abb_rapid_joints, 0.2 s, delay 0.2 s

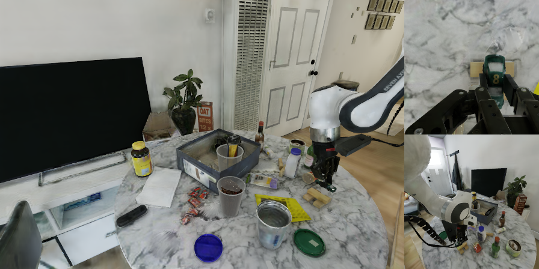R joints -78 30 55 -144 -44 138 31, 355 -105 90, -26 4 -97, 27 96 -3, 26. Camera 263 606 579, 65 -62 -44, -70 -71 -3
MoveAbsJ [-77.9,30.3,55.0,-144.4,-44.4,138.5,31.2], vmax, fine, tool0;
g_MoveTo 26.0;

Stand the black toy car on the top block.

MoveAbsJ [-75.4,32.5,53.2,-142.5,-44.3,138.4,29.8], vmax, fine, tool0;
g_MoveTo 0.0;
